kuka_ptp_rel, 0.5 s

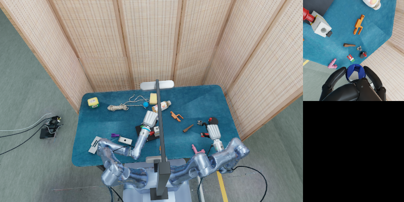R joints 21 -71 -23 -92 -77 107 3, 320 -365 194, 37 71 -60, 85 0 52, 47, tips -35 95 118, -52 130 136, -52 87 95, -55 85 65, -70 83 53. L joints -51 -105 -30 -123 51 83 85, 388 -26 285, 22 -63 -74, 76 -37 54, 34, tips 21 99 116, 45 123 139, 38 76 82, 48 74 63, 62 70 51. Camera -181 36 1406, 54 -2 -84, -6 -100 -1

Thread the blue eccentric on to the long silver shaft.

R: PTP_REL {A1 -0.07, A2 -0.01, A3 0.13, A4 0.06, A5 -0.06, A6 -0.06, A7 -0.03}
R: GRIP(53.7)
L: PTP_REL {A1 -2.88, A2 -2.48, A3 -13.96, A4 0.77, A5 -25.37, A6 6.02, A7 5.92}
L: GRIP(0.0)
